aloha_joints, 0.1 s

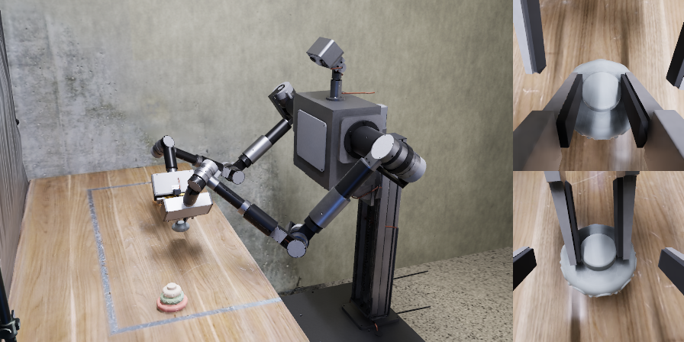R joints 145 -97 -94 -64 45 103 -61, 636 -14 93, 3 71 -71, 100 -5 -1, 79. L joints -126 -104 116 -88 -41 95 41, 638 6 88, 4 -70 -71, -100 -6 0, 24. Torso joints 515. Base. Head 0 46. Camera 940 1591 849, -32 -88 -34, -94 34 0
[-2.203, -1.812, 2.022, -1.540, -0.716, 1.660, 0.715, 0.29, 2.531, -1.701, -1.646, -1.116, 0.781, 1.802, -1.064, 0.96, 0.515, 0.000, 0.000, 0.000, 0.000, 0.800]

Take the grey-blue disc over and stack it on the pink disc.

[-2.203, -1.812, 2.022, -1.540, -0.716, 1.660, 0.715, 0.00, 2.531, -1.704, -1.649, -1.108, 0.779, 1.793, -1.068, 0.97, 0.515, 0.000, 0.000, 0.000, 0.000, 0.798]
